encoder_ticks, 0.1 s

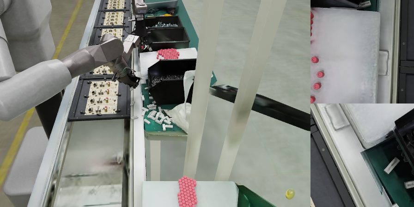R joints 40 56 -59 -111 36 53 28, 397 -121 51, 24 44 -86, 89 -45 1, 7. L joints -67 48 74 -95 -25 41 -60, 443 102 108, 5 -49 -87, -100 -10 0, 7. Camera 430 -951 661, 5 76 -65, 100 -7 0
2507,2687,1379,782,2454,2655,2362,7,1290,2597,2886,966,1762,2513,1367,7

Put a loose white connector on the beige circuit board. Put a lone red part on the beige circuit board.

2494,2653,1376,750,2458,2691,2325,0,1306,2648,2879,917,1752,2509,1373,0
